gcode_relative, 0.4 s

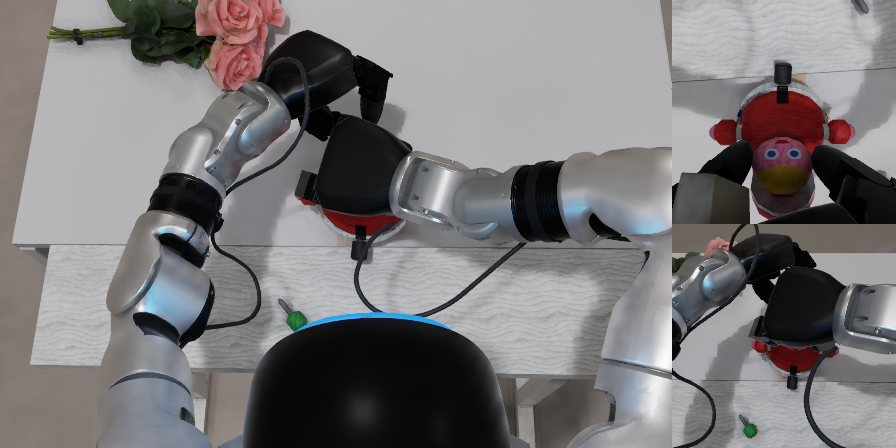R 296 17 132, 23 -1 -97, 10 99 2, 43, tips -11 51 128, -16 102 125, -48 36 55. L 381 9 133, -19 -52 -83, 63 -71 30, 0, tips 14 82 119, 14 86 124, 51 47 52. Camera -1 2 845, 35 5 -93, -1 -100 -6

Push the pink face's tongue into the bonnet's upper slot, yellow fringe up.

T1 G91 G1 X4.8 Y-0.7 Z-0.3 A0.0 B-0.1 C0.0 S0.0
